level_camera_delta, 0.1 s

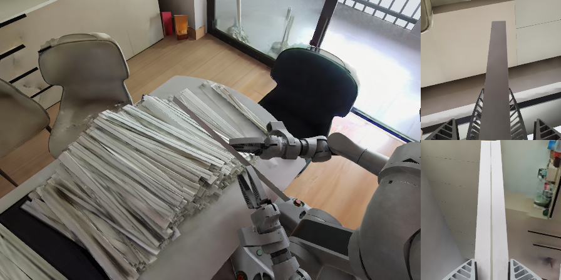R 71 754 501, -97 -24 -11, -25 96 14, 27. L 111 777 401, -34 -18 92, 26 -96 -9, 65. Camera 1005, 0 82 57, 100 0 0

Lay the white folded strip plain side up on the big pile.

R498502502497502500473 L498499514500500500501
